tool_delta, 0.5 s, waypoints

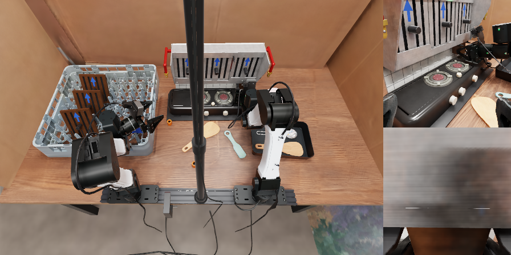R 247 777 704, -1 20 98, 100 0 1, 44. L -149 672 488, 81 0 58, 58 0 -81, 81. Camera 880, 0 86 52, 100 1 0

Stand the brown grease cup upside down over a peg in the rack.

R500497485501502500487 L501500500500501500501
